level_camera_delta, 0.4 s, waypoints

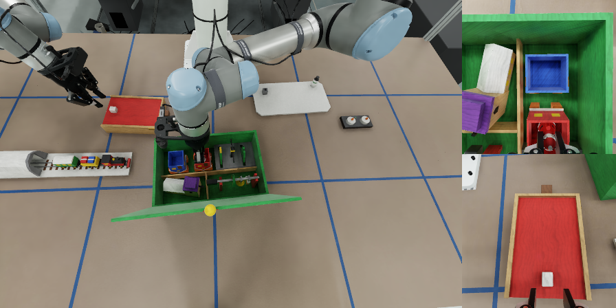R -436 598 473, 34 94 0, -1 0 -100, 37. L -71 611 279, 0 100 0, -11 0 99, 17. Camera 707, 4 91 42, 100 -5 0

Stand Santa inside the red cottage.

R500500500500500500501 L503506500500500500483
